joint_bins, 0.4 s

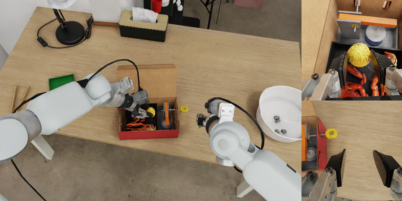R joints 40 37 -68 104 139 -32 59, 611 -179 179, 58 5 -81, 9 -100 0, 43. L joints 128 71 -63 -70 -101 10 36, 645 32 86, 22 -53 -82, -93 -38 0, 33. Camera 170 -43 1049, 48 7 -88, 15 -99 0

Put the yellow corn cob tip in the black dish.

143 107 116 132 125 118 116 111 139 126 120 133 138 128 127 0
